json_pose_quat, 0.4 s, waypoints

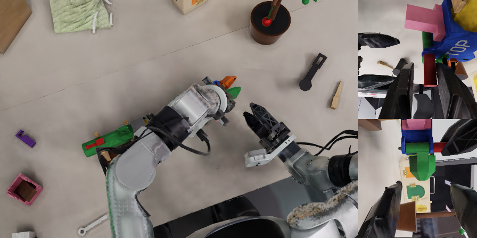R 278 -181 91, 93 36 1, 1 -5 100, 50. L 313 -128 123, 19 -52 -83, 95 33 1, 21. Camera 66 65 940, 28 -10 -96, -33 -94 0
{"right": {"position": [0.278, -0.181, 0.091], "rotation": [0.387, 0.411, 0.570, 0.597], "gripper": 0.050}, "left": {"position": [0.313, -0.128, 0.123], "rotation": [0.240, 0.557, 0.778, -0.164], "gripper": 0.021}}

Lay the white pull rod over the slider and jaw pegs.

{"right": {"position": [0.278, -0.181, 0.090]}, "left": {"position": [0.307, -0.107, 0.172], "rotation": [0.248, 0.555, 0.776, -0.167], "gripper": 0.020}}
